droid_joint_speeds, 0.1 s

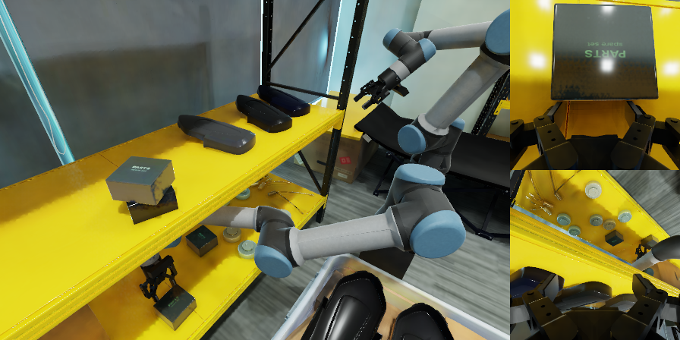R joints -207 -112 125 58 49 -61, 304 -70 867, 53 47 -70, -67 74 0, 85. L joints -152 27 -22 -77 -79 -159, 612 774 273, -36 2 -93, -8 100 6, 70. Camera -26 1004 1231, 53 -64 -55, -77 -64 0

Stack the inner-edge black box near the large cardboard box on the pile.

[0.00, 0.00, 0.00, 0.00, 0.00, 0.00, 0.00, -0.10, 0.09, -0.08, 0.51, 0.49, -0.05, 0.18]
